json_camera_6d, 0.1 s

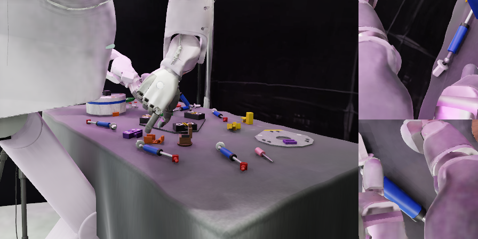R -69 20 874, -26 73 63, 70 -31 65, 29, tips -50 -78 196, -47 -113 195, -27 -78 95, -8 -80 90, 11 -87 79. L -50 -121 1241, 75 6 -66, 20 93 32, 95, tips -65 40 193, -69 156 194, -30 81 94, -8 84 90, 10 90 79. Camera 267, 0 -98 -22
{"right": {"position": [-0.069, 0.020, 0.874], "rotation": [-0.670, -0.603, 0.432, 0.697, -0.311, 0.646], "gripper": 0.029, "thumb": [-0.050, -0.078, 0.196], "index": [-0.047, -0.113, 0.195], "middle": [-0.027, -0.078, 0.095], "ring": [-0.008, -0.080, 0.090], "little": [0.011, -0.087, 0.079]}, "left": {"position": [-0.050, -0.121, 1.241], "rotation": [-0.627, 0.373, -0.684, 0.205, 0.926, 0.318], "gripper": 0.095, "thumb": [-0.065, 0.040, 0.193], "index": [-0.069, 0.156, 0.194], "middle": [-0.030, 0.081, 0.094], "ring": [-0.008, 0.084, 0.090], "little": [0.010, 0.090, 0.079]}}

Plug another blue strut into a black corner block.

{"right": {"position": [-0.087, 0.047, 0.828], "rotation": [-0.624, -0.577, 0.527, 0.746, -0.239, 0.622], "gripper": 0.032, "thumb": [-0.050, -0.078, 0.196], "index": [-0.047, -0.113, 0.195], "middle": [-0.027, -0.078, 0.095], "ring": [-0.008, -0.080, 0.090], "little": [0.011, -0.087, 0.079]}, "left": {"position": [-0.050, -0.121, 1.241], "rotation": [-0.627, 0.373, -0.684, 0.205, 0.926, 0.317], "gripper": 0.095, "thumb": [-0.065, 0.040, 0.193], "index": [-0.069, 0.156, 0.194], "middle": [-0.030, 0.081, 0.094], "ring": [-0.008, 0.084, 0.090], "little": [0.010, 0.090, 0.079]}}
